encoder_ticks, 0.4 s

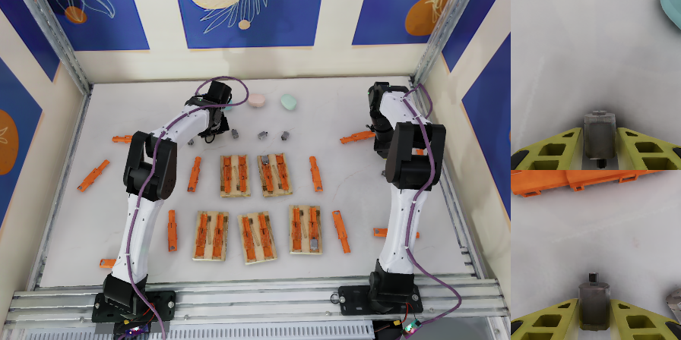R joints -6 133 107 -67 25 102, 426 -421 25, -9 -40 -91, -96 28 -2, 19. L joints -22 141 115 -40 -17 -33, 546 137 16, 48 13 -87, 26 -97 0, 19. Camera -178 -4 954, 51 0 -86, -3 -100 -2
1984,3560,3268,1283,2329,3207,19,1796,3648,3361,1591,1858,1678,19

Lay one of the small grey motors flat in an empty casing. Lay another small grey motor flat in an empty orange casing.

2040,3353,3138,1259,2338,3057,5,1756,3483,3266,1541,1871,1710,8
